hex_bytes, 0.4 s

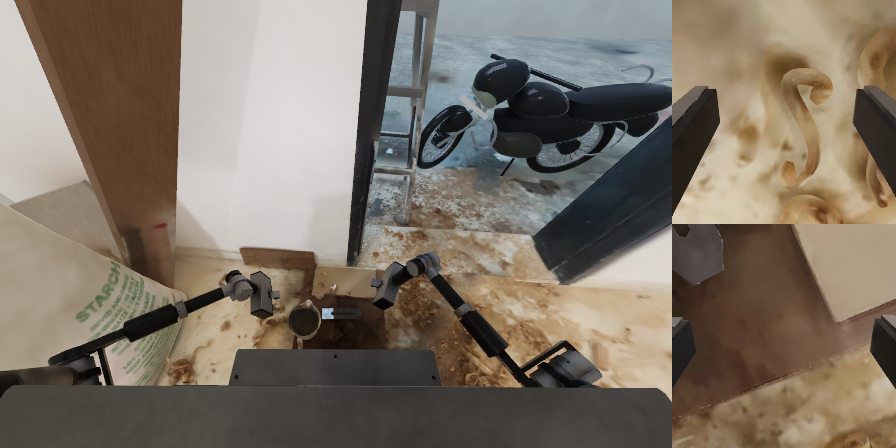R 164 880 360, -23 97 12, 43 -1 90, 60. L -248 953 349, 25 96 7, 23 1 -97, 45. Base. Camera 1020, 0 77 63, 100 0 0

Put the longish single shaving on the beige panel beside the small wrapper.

80080080080080080045071D83E9007D17EB870733800800800
